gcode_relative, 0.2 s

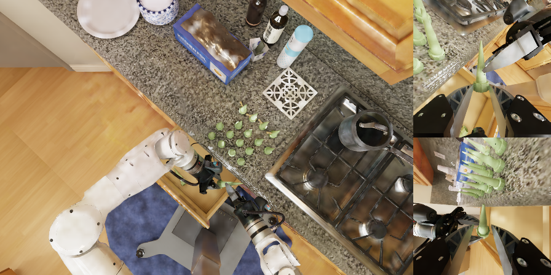R 385 146 66, 41 79 -46, -4 -49 -87, 39. L 380 186 51, -11 -68 -72, -84 -32 43, 29. Camera 397 250 952, 13 7 -99, 51 -86 0

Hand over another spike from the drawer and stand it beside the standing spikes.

T1 G91 G1 X2.3 Y5.1 Z-3.2 A0.2 B-0.3 C0.5 S25.4
T2 G91 G1 X0.0 Y0.0 Z0.0 A0.0 B0.0 C0.0 S0.0
